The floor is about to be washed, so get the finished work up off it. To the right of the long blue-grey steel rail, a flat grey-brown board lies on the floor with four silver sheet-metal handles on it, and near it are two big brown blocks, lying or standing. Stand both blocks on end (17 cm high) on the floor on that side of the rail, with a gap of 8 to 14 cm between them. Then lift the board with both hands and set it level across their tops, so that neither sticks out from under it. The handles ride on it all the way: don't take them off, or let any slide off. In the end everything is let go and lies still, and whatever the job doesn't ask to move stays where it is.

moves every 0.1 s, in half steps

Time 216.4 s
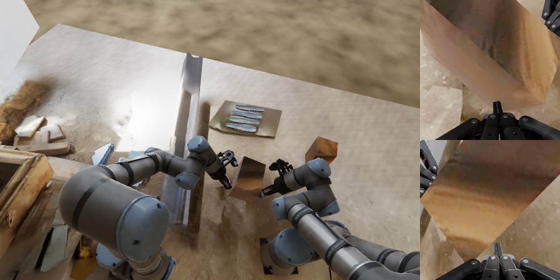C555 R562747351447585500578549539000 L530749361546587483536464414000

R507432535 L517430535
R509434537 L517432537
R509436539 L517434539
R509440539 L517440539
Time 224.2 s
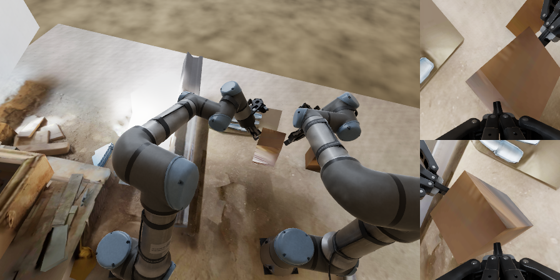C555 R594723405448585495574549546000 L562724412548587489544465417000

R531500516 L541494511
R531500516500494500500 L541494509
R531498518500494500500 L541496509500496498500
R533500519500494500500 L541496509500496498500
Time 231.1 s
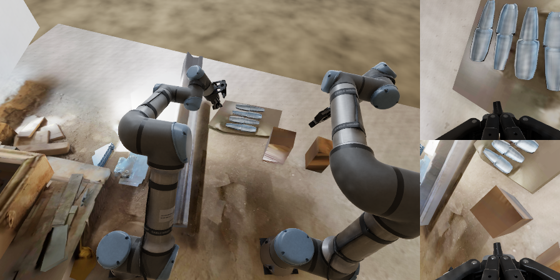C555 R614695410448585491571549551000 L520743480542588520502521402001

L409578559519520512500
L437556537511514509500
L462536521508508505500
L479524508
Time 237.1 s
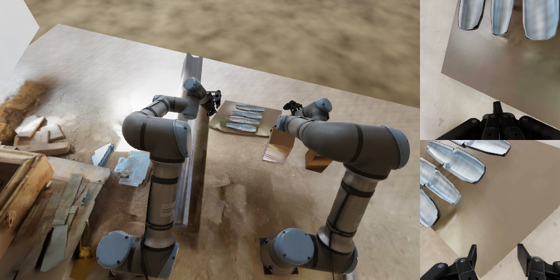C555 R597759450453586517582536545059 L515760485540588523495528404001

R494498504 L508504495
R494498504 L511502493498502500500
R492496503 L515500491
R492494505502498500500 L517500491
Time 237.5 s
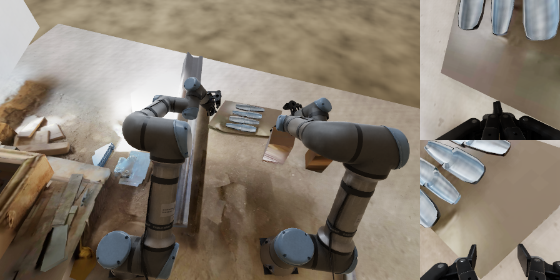C555 R597759450453587517582536545059 L515761485540589523495528404000

R492494505 L517500491
R492490505 L517496491
R492488505 L517492493
R492484505 L517488493
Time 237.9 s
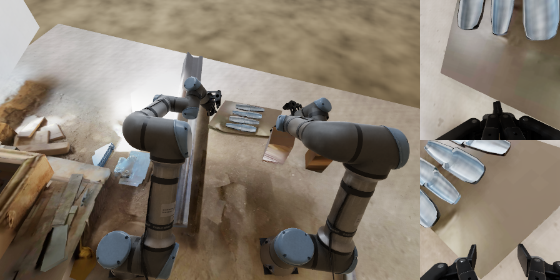C555 R597759450453587517582535545059 L515761485540589523495527404000

R492478505 L517484493
R492474505 L517478493
R491468507 L516472495
R491470507 L516472495
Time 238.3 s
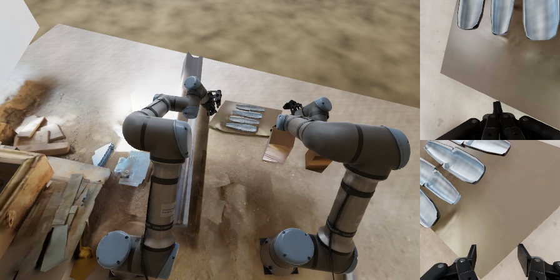C555 R597758450453587517582535545059 L515760484540589522495527404000

R491474507 L516476495
R491480507 L516482495
R491482507 L516484495
R491484507 L516486495
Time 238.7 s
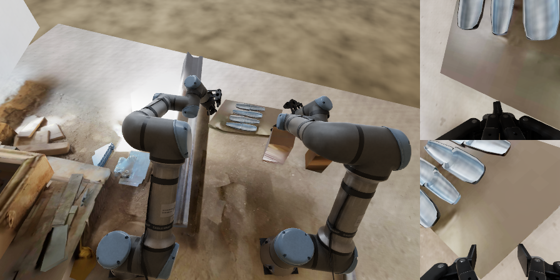C555 R597757450453587517582535545059 L515758485540589522495527404000

R491486507 L516488495
R491486507 L516488495
R491486507 L516488495
R492480505 L517482493
R494472504 L517474493
R496456502 L519460489
R498444500 L521446488
R500424498 L523426486
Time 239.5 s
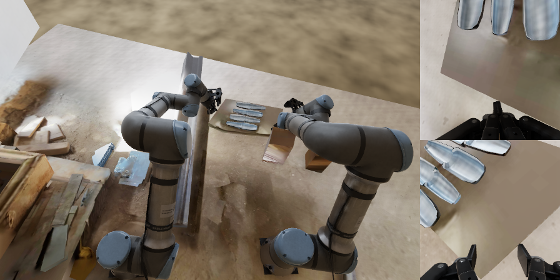C555 R597754450453587517582535545059 L515755484540589522494527404000

R502410494 L525412484
R505394492 L527396482
R505384490 L528386480
R507378491 L530378478
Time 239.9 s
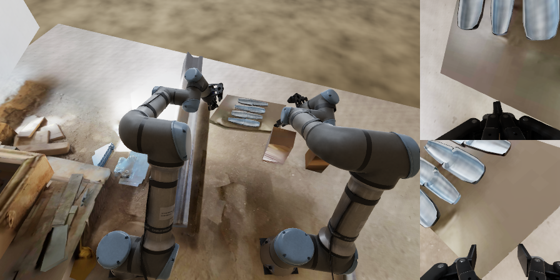C555 R599743448454587517582535545059 L517745483540589522494527404000

R507374489 L530374478
R507372489 L530372476502502498500
R507370489 L530372476
R505376488 L528378478
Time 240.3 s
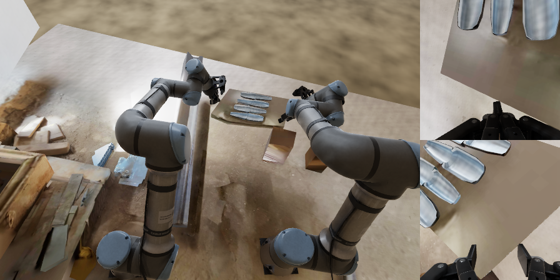C555 R600730446454587517582535545059 L519731481540589523494527404000

R505380488 L528382478
R503394490 L526396480
R503406492 L523408482
R500422494 L521424484
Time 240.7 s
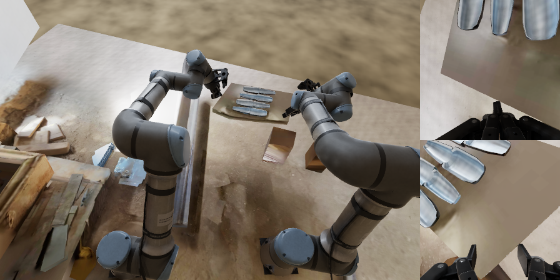C555 R602718445454587517582535545059 L520720479540589523494527404000

R498436496 L521438486
R496452498 L519456489
R494466500 L517468491
R494476502 L515478491
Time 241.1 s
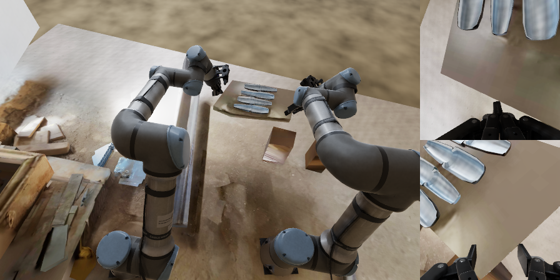C555 R602714444454587517582535545059 L521715478540589523494527404000

R492480503 L515484493
R492484503 L515486493
R492484503 L515486493
R492486503 L515488493
R492486503 L515488493
R500486496 L521488484
R509486487 L530488474
R516486477 L537488467
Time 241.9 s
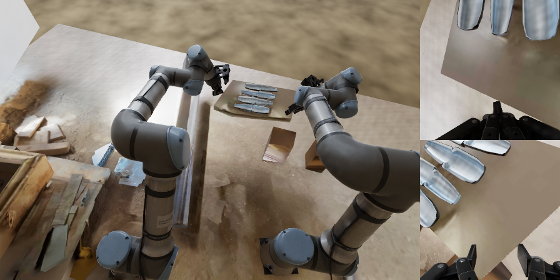C555 R603713443454587517582535545059 L522714478540589523494527404000

R516488477 L537492467
R518490473 L539492463
R518490471 L541492461
R521490468 L543492459
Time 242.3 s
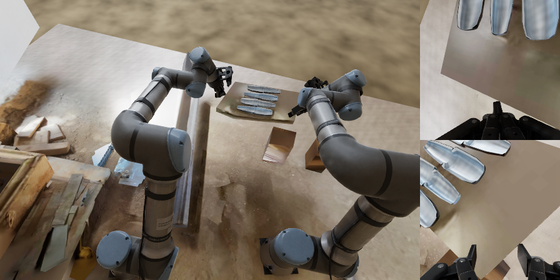C555 R606713440454587517582535545059 L525714474540589523494527404000

R518490471 L539490463
R518490471 L541490463
R520490472 L541490461
R522490470 L543490459
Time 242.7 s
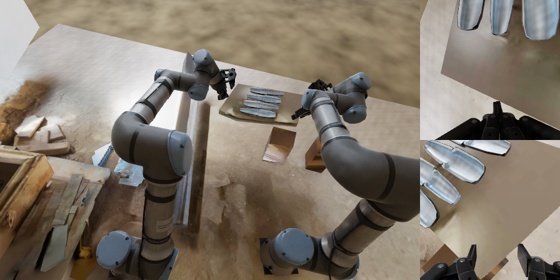C555 R610713436454587517582535545059 L528714470540589523494527404000

R518490471 L539490463
R518490471 L541490461
R520490470 L541492461
R523490468 L543492459
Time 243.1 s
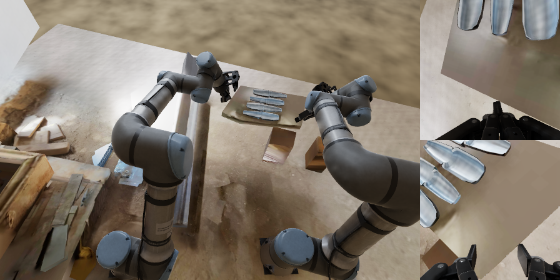C555 R613713432454587517582535545059 L531714467539589523494527404000

R518490471 L539492463
R518490471 L539492461
R520490472 L539490461
R522490470 L541490459
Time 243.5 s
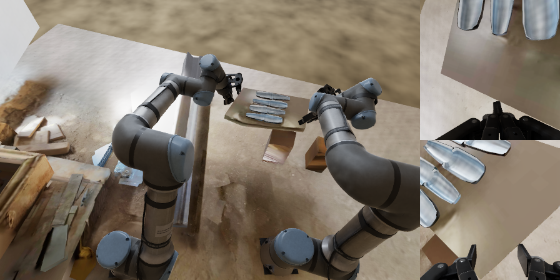C555 R616713429454587517582535545059 L535714463539589523494527404000

R518490473 L539490463
R520490472 L539490461
R520490470 L541492461
R523490468 L541492457
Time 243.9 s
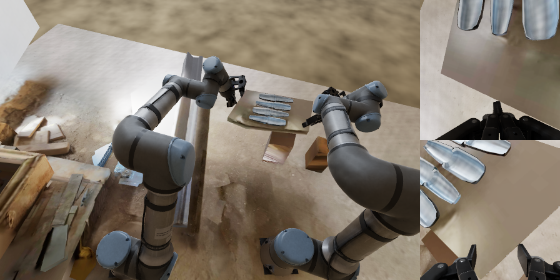C555 R620713425454587517582535545059 L538714459539589523494527404000

R518490471 L539492463
R520490472 L539492461
R520492472 L539492461
R522492470 L541490459
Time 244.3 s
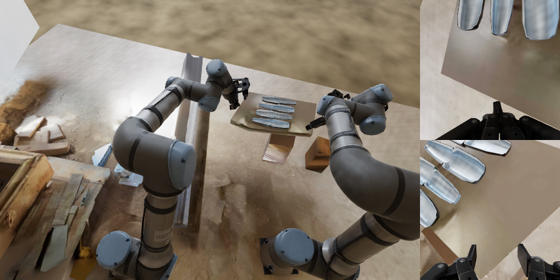C555 R623713421454587517582535545059 L542714455539589523494527404000

R518492473 L537490463
R520492472 L539490461
R520490470 L539490461
R523490468 L541490457
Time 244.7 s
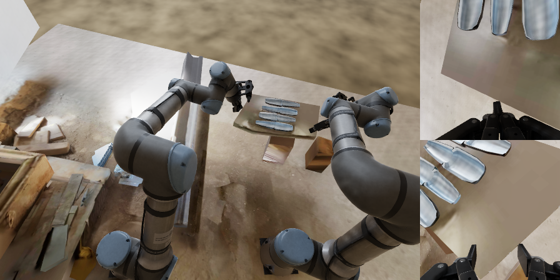C555 R626713417453587517582535545059 L545714452539589523494527404000

R518490471 L537492463
R520492472 L539492461
R520492472 L539492461
R522492470 L541492459
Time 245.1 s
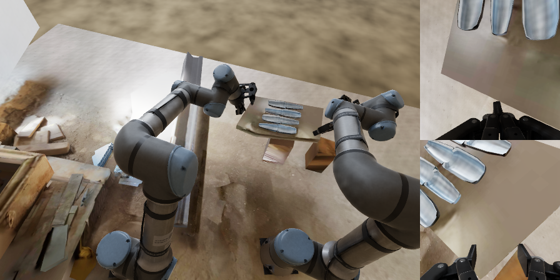C555 R630713413453587517582535545059 L548714448539589523494527404000

R520492473 L537490461
R520492472 L539490461
R522492470 L539490459
R525492468 L541490457
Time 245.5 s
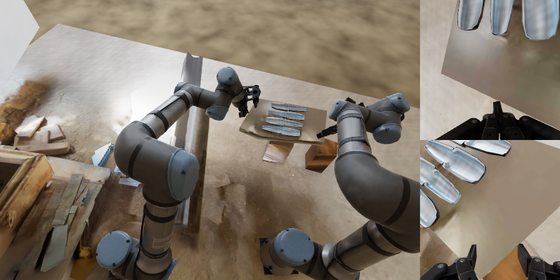C555 R633713410453587517582535545059 L551714444539589523494527404000

R520492472 L539490461
R520492472 L539492461
R522492470 L539492461
R523492468 L541492457
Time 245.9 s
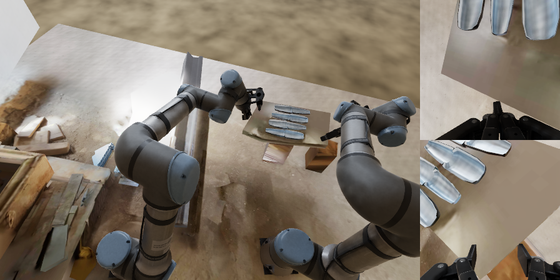C555 R636713406453587517582535545059 L555714440539589523494527404000

R520494472 L537490461
R520494472 L539490461
R522494472 L539490459
R525494468 L541490457
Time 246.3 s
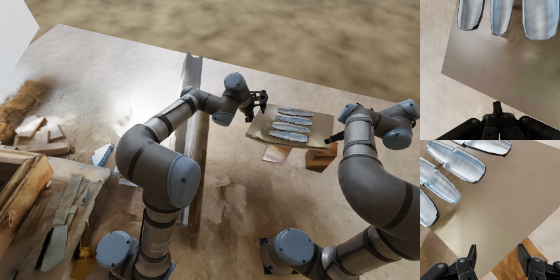C555 R640713402453587517582535545059 L558714437539589523494527404000

R520492472 L537490461
R522492472 L539490461
R522492470 L539490459
R525492468 L541490457
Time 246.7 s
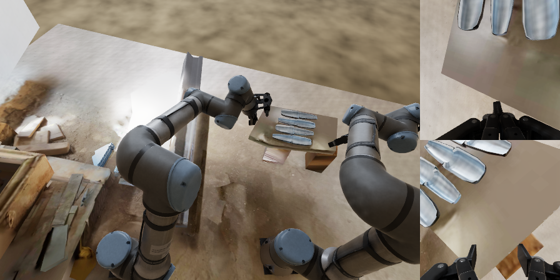C555 R643713398453587517582535545059 L561714433539589523494527404000

R520492473 L537490461
R522492472 L539490461
R522492472 L539490459
R524492470 L541490457
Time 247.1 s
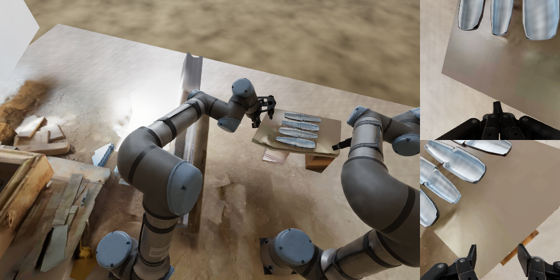C555 R646713394453587517582535545059 L565714429539589523494527404000

R522492474 L537490461
R522496474 L537494461
R522500474 L539498461
R522504472 L539502459
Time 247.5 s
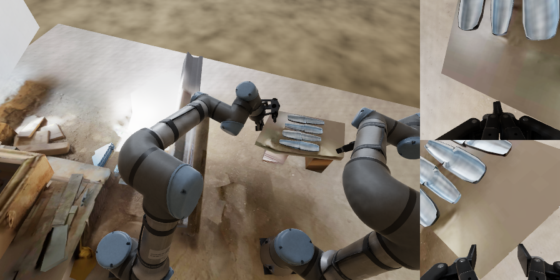C555 R650713391453587517582535545059 L568715425539589523494527404000

R518506479 L533504466
R511508485 L526506474
R503508492 L517506483
R500508496 L513506489
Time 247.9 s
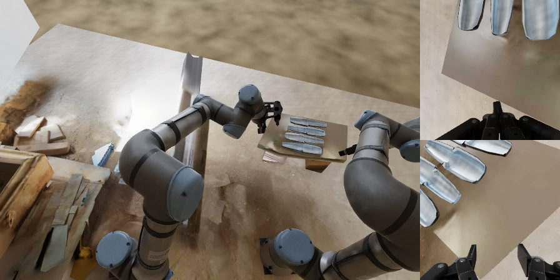C555 R652715388453587517582535546059 L570715423539589523494528404000

R498506500 L511506491
R498504500 L509504493
R498504502 L509504493
R496504502 L509504493
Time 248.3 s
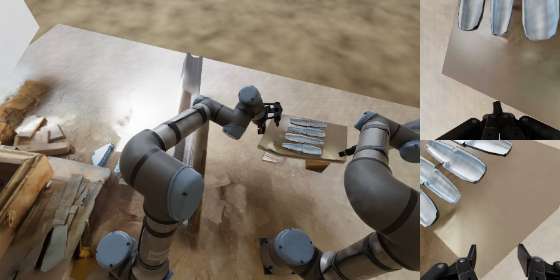C555 R652715388453587517582535546059 L570716423540589523494528404000

R498504502 L506506494
R498504502 L506506494
L504506496
R498502500500500500500 L502506496
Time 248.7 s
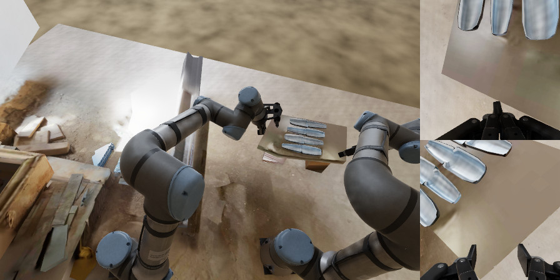C555 R652716388453587517582535546059 L571717423540589523494528404000

R498502500 L502506498
R500502500 L500506498
L500506498
L498506498
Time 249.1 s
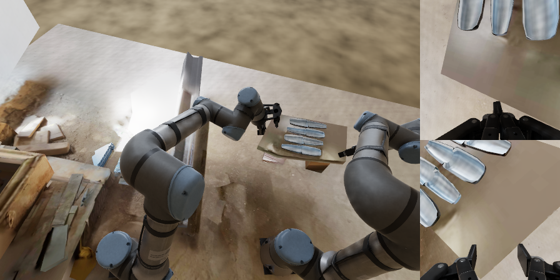C555 R652716388453587517582535546059 L571718423540589523494528404001

R510494497 L490498501
R519486493 L482488505
R533448489 L467450509
R545412486 L455412513
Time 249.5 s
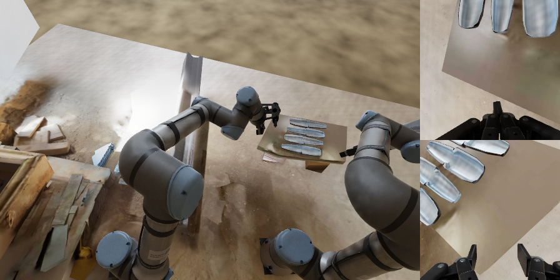C555 R654715388453587517582535546059 L569717423540589523494527404001

R537418489 L463418511
R529436490 L473434508
R517460493 L484458505
R508478497 L490476501
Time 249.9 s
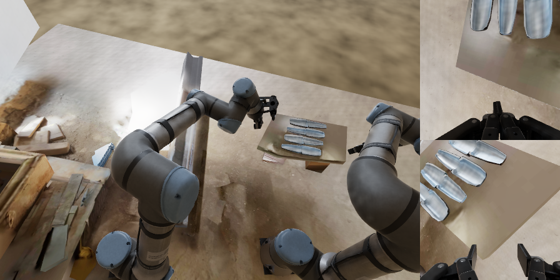C555 R657707387453586517582536545059 L565709424540589523494527404001

R504488498 L494486500
R504492498 L496490500
R502494498 L498492500
R502496498 L498494500
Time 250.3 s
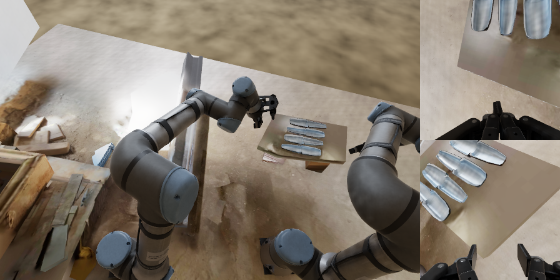C555 R658706386453587517582535546059 L565708424540589523494527404001

R502496498 L500494500
R502496500 L500494500
R502496500 L500496500
R502496500 L500496500
R502496500 L498496500
R502496500 L498496500
R502496498 L498496500
L498496500
L498496500
hold
R500478500500502500528 L500478500500498500540
R500458500500502500528 L500460500500498500540
R500438500500502500528 L500440500500498500540
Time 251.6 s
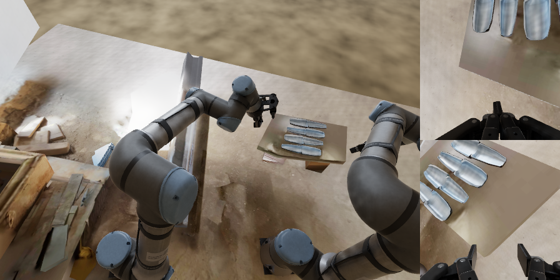C555 R658704386453587517582535545066 L565706424540589523494527404006

R500424500500500500528 L502422500500498500540
R500420500500500500515 L500418500500500500540
R500420500 L502418500500500500540
R498440500 L502440500500500500540
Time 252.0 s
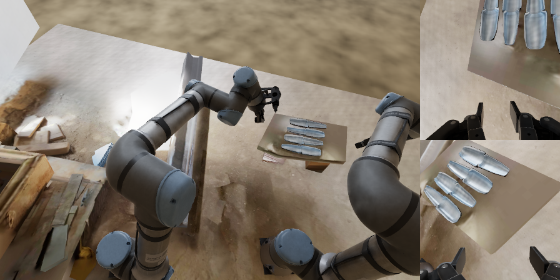C555 R658694386453587517582535545087 L564696424540589523494527404044

R498460500 L502460500500500500540
R498478500 L502476500500500500540
R500488500 L500488500500500500529
R500494500 L500494500500500500515
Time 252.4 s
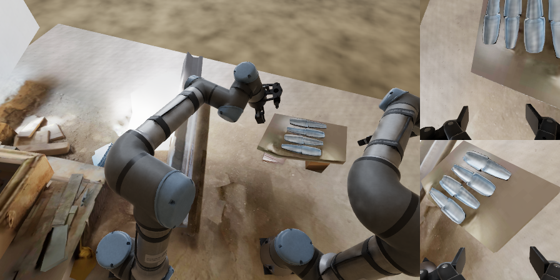C555 R658691386453587517582535545087 L564693424540589523494527404082

L502496500500500500508
L502498500
hold
hold
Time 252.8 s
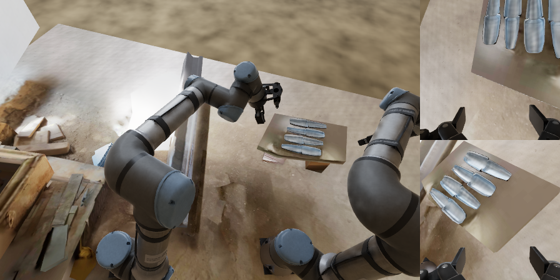C555 R658690386453587517582535545087 L564692424540589523494527404088

hold
hold
hold
hold
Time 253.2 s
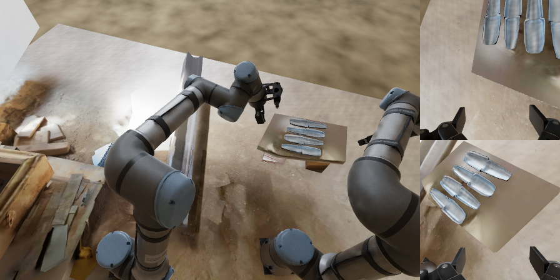C555 R658690386453587517582535545087 L565692425540589523494527404088

hold
hold
hold
hold
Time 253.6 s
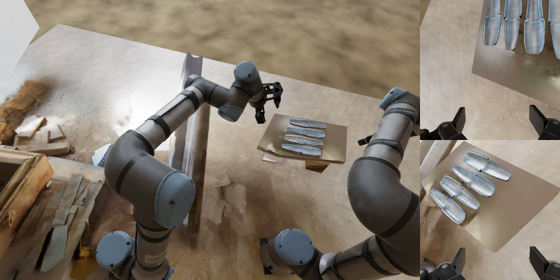C555 R658690386453587517582535545087 L565692424541588523494527404088

hold
hold
hold
hold
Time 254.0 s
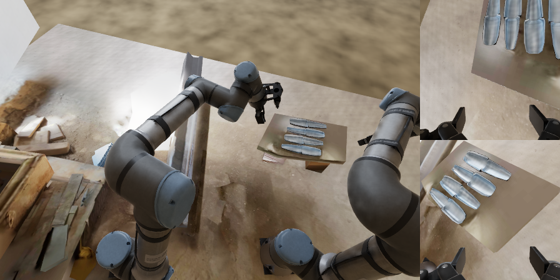C555 R658690386453587517582535545087 L565692424540589523494527404088

done
